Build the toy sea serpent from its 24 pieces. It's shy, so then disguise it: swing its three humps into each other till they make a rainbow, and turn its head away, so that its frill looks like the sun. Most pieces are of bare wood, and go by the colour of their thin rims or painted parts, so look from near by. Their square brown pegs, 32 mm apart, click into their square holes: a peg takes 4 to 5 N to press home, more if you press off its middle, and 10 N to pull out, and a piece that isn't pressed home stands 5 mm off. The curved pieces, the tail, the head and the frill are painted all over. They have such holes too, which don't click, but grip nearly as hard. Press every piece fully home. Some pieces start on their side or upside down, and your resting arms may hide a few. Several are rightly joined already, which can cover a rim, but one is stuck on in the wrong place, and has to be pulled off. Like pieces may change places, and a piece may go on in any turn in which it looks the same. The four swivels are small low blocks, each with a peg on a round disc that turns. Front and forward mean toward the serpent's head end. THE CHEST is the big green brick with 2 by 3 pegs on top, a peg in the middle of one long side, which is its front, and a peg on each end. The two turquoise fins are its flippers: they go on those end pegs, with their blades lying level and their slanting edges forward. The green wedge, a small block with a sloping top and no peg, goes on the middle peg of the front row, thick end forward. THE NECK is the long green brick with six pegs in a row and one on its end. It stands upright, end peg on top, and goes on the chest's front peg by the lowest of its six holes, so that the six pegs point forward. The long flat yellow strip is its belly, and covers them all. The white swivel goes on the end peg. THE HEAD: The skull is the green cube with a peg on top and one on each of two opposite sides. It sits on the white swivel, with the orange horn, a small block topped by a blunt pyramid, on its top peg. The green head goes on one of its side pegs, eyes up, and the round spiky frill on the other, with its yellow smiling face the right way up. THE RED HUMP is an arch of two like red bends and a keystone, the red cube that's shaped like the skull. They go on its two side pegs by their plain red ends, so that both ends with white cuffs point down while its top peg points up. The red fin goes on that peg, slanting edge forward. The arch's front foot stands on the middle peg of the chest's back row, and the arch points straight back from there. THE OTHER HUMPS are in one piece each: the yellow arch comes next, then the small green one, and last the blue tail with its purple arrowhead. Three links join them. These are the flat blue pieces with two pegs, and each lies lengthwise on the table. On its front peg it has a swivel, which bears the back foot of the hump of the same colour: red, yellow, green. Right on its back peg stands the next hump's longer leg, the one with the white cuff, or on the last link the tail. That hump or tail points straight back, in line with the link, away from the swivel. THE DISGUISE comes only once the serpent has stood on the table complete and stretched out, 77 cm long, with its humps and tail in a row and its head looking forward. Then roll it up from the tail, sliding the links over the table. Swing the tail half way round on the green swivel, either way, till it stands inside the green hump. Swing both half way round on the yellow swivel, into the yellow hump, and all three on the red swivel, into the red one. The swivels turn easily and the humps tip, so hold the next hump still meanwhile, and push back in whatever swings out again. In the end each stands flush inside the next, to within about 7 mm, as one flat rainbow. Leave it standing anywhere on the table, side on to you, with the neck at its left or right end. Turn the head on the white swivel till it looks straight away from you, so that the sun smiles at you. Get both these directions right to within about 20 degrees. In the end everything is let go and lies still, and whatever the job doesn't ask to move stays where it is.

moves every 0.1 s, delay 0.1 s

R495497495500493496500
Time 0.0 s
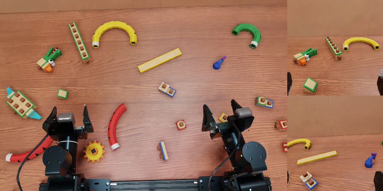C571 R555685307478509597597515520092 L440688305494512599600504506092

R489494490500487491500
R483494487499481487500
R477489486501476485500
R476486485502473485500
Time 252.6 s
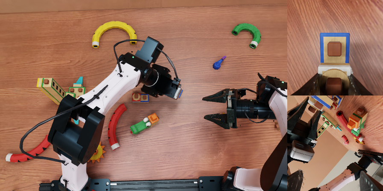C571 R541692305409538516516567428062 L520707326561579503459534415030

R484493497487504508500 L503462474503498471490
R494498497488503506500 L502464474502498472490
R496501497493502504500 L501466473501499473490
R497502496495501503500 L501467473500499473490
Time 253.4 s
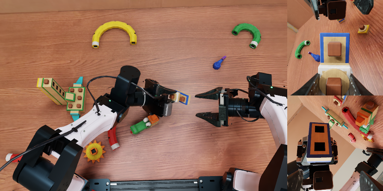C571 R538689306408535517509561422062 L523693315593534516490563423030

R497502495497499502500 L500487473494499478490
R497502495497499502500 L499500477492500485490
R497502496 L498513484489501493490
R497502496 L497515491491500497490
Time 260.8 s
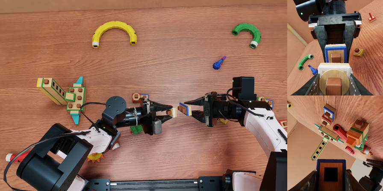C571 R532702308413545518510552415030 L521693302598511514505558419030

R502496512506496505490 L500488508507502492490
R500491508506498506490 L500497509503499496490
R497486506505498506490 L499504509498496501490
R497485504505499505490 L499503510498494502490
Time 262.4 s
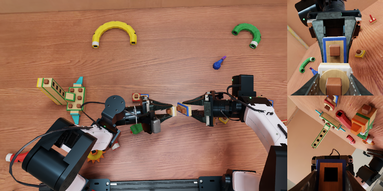C571 R530698307407535514509556417030 L521694303599508514507559420030

R499493505504499501490 L499499506501497500490
R499494505503499501490 L499499506501497500490
R499494504503499501490 L500499506501497500490
R499494504503499501490 L500499505
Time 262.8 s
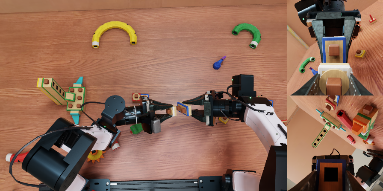C571 R530698307407535514509557418030 L521694303599509515507559420030

R499494504503499501490 L500499504
R499494504503499501490 L500499503
R499494504503499501490 L500499503
R499494504503499501490 L500499502
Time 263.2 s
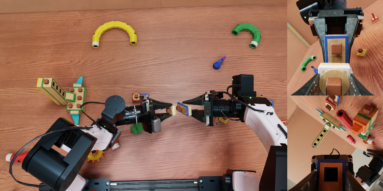C571 R530698307407535514509557418030 L520694304598509516508559420030

R500495504 L500498502
R500496503 L501498502
R500498502 L501498502
L501499502
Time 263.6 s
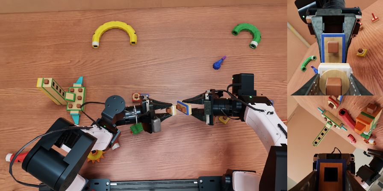C571 R529697308407534514509559419030 L520694304598509516508559420030

L500498502
L500498502
L500498502
L501498502
L501499501
L501498502
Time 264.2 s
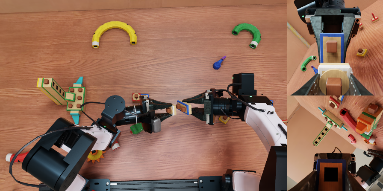C571 R529696308407533514509559420030 L520694304598509516508559420030

L500499502
L487491500500497500490
L475483497499495500490
L475481496501495499490
L473482500497491499490
L470491503489488502490
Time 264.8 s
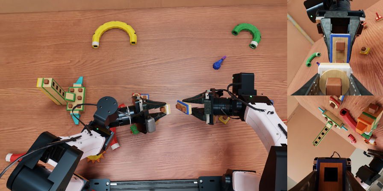C571 R529696308407533514509559420030 L515690304597510522512558420030

L464487507486484502490
L463480512488481501490
R498502502503500500490 L465475514490481501490
R496502504508499500490 L467470517492482500490
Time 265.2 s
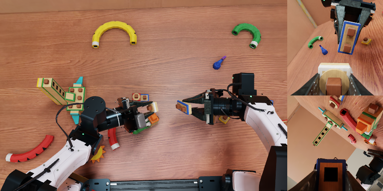C571 R529696308407533515509560421030 L504688305592520534523545413030

R496503502506499500490 L476468518497486499490
R482504495507500500490 L477468517498486499490
R468503492510500500490 L474476513494486500490
R468503486504501500490 L476478511495487500490
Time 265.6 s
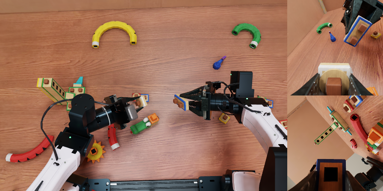C571 R523694312406528518512579440030 L493684308584529547536534413030

R469506487499504499490 L475475513495486500490
R468509492502505498490 L473477512493486501490
R472510494502506498490 L475478512495487501490
R473513497502507497490 L474476512496487501490
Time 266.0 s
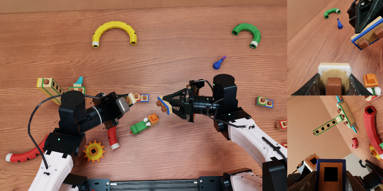C571 R512691309405525518513586450030 L486682309576537553546526415030

R470516500504507496490 L472477511494485501490
R474518501504507496490 L475478511496487501490
R479515504504508496490 L478478511497488501490
R481508507506509497490 L480482510496489501490
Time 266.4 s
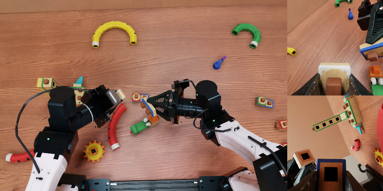C571 R500691308404523519514591461030 L478679311567545558557519420030

R478502509509508499490 L479484510495489501490
R476496512511507500490 L479485511495489501490
R471494513514507500490 L475485511493488501490
R465491512518507500490 L472485512492486502490
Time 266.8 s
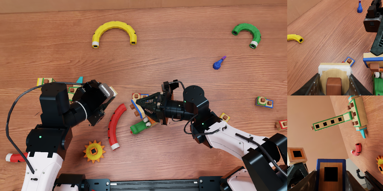C571 R491691308404520521514595471030 L472678312560553561565513425030

R468492511518507499490 L474484512493487502490
R468495511518508499490 L473484512493486502490
R466494512520508499490 L470484512492485502490
R470495511518507499490 L473484512493486502490
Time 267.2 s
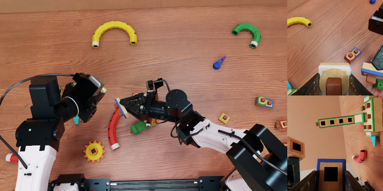C571 R478689307404516523513598488030 L464676314550562560574506433030

R470495511519507499490 L472484512493486503490
R467494511521507500490 L470485511492485503490
R470494509519507500490 L472485511494486503490
R470495509519507500490 L471485511493485503490
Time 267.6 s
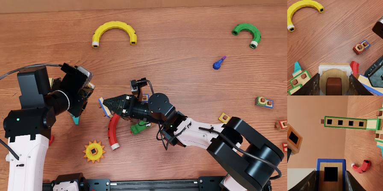C571 R465688307404511525513599507030 L455674316539571559582502444030

R468494510520507500490 L469486510491484503490
R471494510518506500490 L471487511493486502490
R469494508519506499490 L470487511493485503490
R467493508521506500490 L468487509491484503490
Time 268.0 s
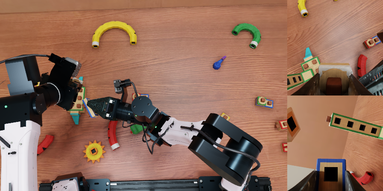C571 R454687307404506526513596525030 L447671317528579554589499455030

R470493507519506500490 L471487510493486503490
R469495507519506500490 L469488511493485503490
R467495508520506500490 L468488509491484504490
R471495507518506500490 L471489509493485503490
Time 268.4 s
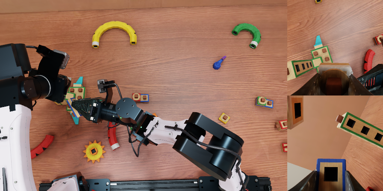C571 R442685307404501526512590543030 L439669319519586547595497468030

R489498504512506499490 L467488510492483504490
R505500503506506499490 L463488508489481504490
R508500505503506499490 L458494513488480505490
R508500505501505500490 L459501515489480505490
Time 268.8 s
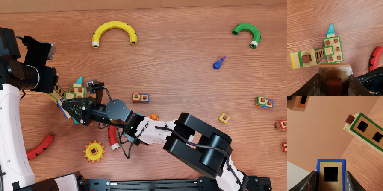C571 R436685307404499526513584553030 L430667321509593537599497484030

R508500504500505500490 L469504512492485504490
R508501504500505500490 L480509508495490503490
R508501504500505500490 L488511505498494502490
R508500504500505500490 L492513504499496501490
